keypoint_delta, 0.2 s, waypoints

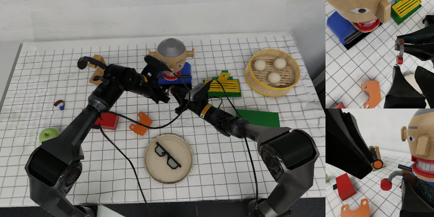R 26 690 409, -74 13 66, 68 18 72, 12. L -24 642 373, 42 86 29, 73 -13 -67, 27. Camera 857, -3 90 44, 100 3 0

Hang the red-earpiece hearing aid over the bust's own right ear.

R501499501503499504497497497 L500501501505500497498502503
